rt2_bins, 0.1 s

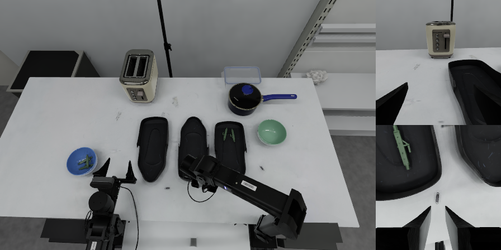R 163 -63 72, -2 -2 -100, -27 -96 3, 21. L 244 290 115, 99 -5 -11, -5 -100 1, 88. Camera 22 -22 914, 44 3 -90, 1 -100 -3

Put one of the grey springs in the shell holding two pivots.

0 128 128 117 128 128 122 190 128 128 128 128 128 128 0
